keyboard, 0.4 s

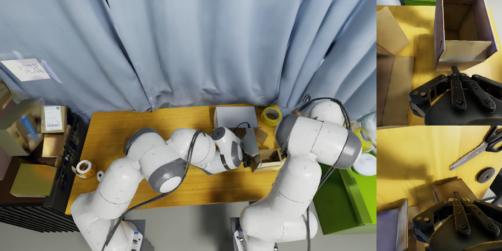R 498 1124 501, -47 85 -23, 2 -25 -97, 0. L 332 1127 485, 59 81 -1, 3 -4 -100, 0. Camera 1202, 0 85 53, 100 0 0

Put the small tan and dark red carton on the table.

R> r1
